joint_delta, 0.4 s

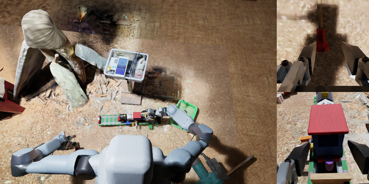R joints -20 48 -54 66 38 19 -49, 401 -46 156, -4 86 -51, 100 3 -3, 62. L joints 87 -6 10 -86 -116 26 -11, 116 539 64, -8 -5 -100, 45 -89 1, 40. Camera 25 -30 1568, 40 1 -92, 3 -100 0

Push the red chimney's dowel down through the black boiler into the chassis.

R500500500500500500500501 L509497488510494509496499
